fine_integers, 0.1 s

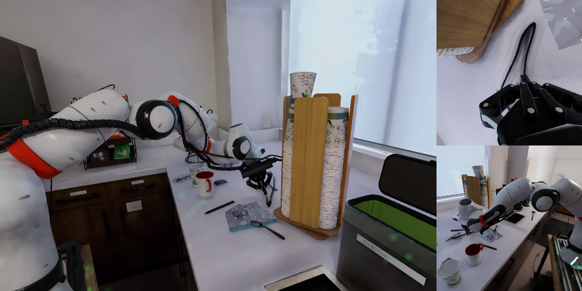R 819 74 21, 28 -23 -93, -74 56 -37, 4. Camera 130 -562 511, 55 79 -27, 81 -58 -5
81900,7366,2143,-13067,26376,-5065,362

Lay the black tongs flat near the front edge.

82135,7514,2025,-12991,26361,-5035,23
